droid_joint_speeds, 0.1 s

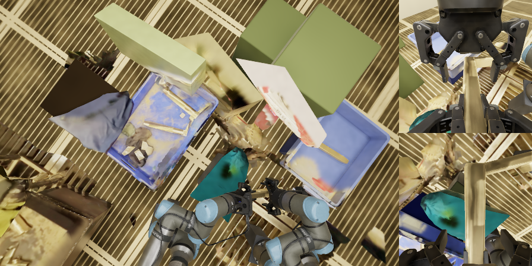R joints -51 -75 -105 -83 108 110, 354 -89 336, -11 29 -95, -94 -34 0, 88. L joints -98 -64 -125 -55 51 53, 335 -46 344, 25 -68 -69, -94 -34 0, 29. Camera 468 246 1404, 6 1 -100, 29 -96 0

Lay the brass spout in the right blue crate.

[0.00, 0.00, 0.00, 0.00, 0.00, 0.00, 0.00, 0.00, 0.00, 0.03, 0.00, -0.05, -0.03, 1.00]
